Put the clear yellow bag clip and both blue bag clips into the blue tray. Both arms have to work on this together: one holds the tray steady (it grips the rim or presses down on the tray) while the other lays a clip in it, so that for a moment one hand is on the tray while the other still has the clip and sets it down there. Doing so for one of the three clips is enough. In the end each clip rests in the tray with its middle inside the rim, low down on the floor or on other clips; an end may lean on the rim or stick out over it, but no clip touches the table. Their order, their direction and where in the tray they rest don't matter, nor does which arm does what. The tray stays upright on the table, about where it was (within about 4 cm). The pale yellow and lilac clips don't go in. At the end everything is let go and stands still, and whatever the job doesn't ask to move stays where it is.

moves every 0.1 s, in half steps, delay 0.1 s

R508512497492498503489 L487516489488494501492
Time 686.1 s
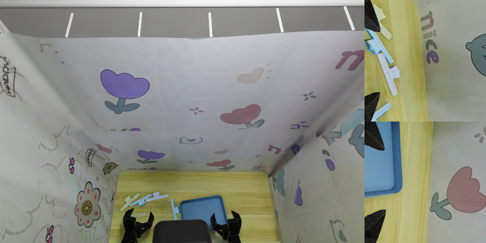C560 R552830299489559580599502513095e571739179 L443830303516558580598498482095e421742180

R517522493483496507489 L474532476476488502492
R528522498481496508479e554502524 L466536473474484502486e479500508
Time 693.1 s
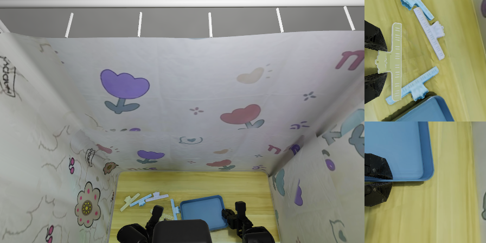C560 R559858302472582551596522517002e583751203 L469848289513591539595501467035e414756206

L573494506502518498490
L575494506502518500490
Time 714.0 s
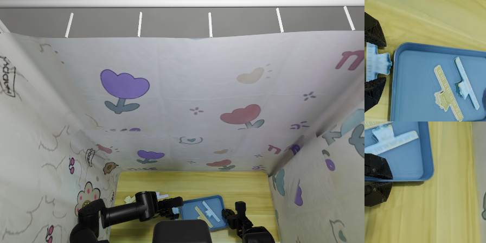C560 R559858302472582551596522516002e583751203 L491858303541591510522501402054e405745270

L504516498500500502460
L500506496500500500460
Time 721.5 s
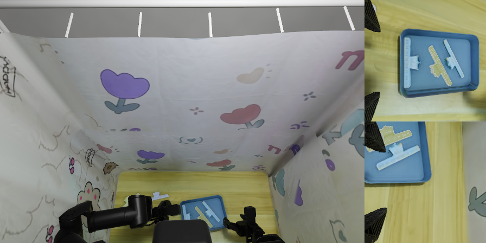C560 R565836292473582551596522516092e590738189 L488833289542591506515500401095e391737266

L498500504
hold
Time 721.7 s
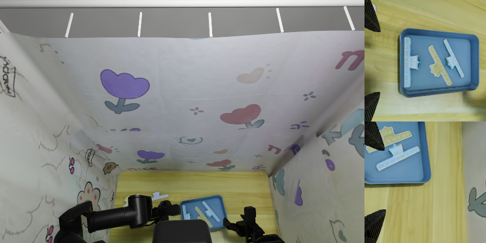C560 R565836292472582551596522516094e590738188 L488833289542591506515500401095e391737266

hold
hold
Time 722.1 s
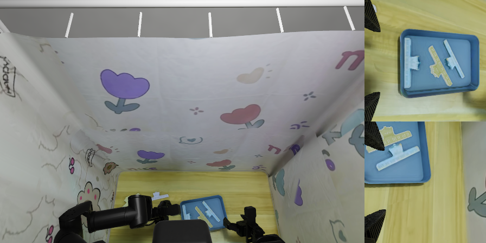C560 R565836292472582551596522516094e590738188 L487833290541591506515500401095e391737266

hold
hold
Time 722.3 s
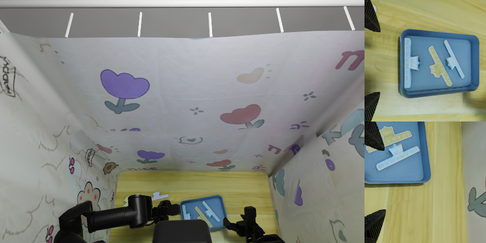C560 R565836292472581551596523516094e590738188 L487833290541591506515500401095e391737266

hold
hold
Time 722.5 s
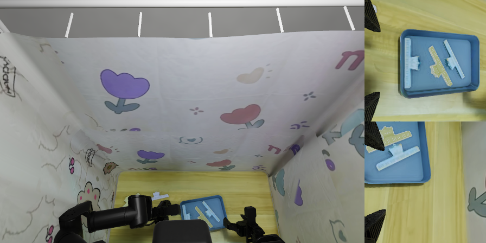C560 R565836292472581551596523516094e590738188 L487833290541591506515500401095e391737266

hold
hold
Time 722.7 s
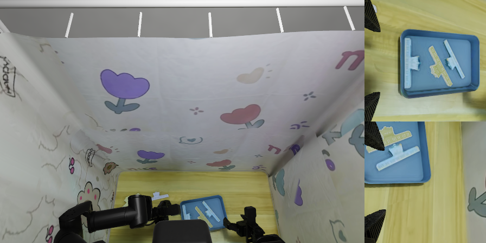C560 R565836292472581551596523516094e590738188 L487833290541591506515500401095e391737266

done
